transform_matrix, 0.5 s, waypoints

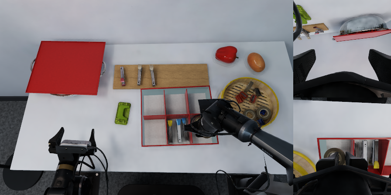R 187 -142 95, 0 0 -100, -4 100 0, 16. L 173 299 145, 93 3 -37, 2 99 12, 100. Camera 10 15 854, 38 6 -92, 2 -100 -5
right matrix: -0.999 -0.039 0.003 0.187 -0.039 0.999 -0.001 -0.142 -0.003 -0.001 -1.000 0.095; gripper: 0.016
left matrix: -0.374 0.020 0.927 0.173 0.119 0.992 0.026 0.299 -0.920 0.121 -0.374 0.145; gripper: 0.100

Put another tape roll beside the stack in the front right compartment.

right matrix: -0.999 -0.042 -0.008 0.183 -0.042 0.999 0.001 -0.139 0.008 0.001 -1.000 0.088; gripper: 0.000
left matrix: -0.373 0.021 0.928 0.173 0.118 0.993 0.025 0.299 -0.920 0.119 -0.373 0.145
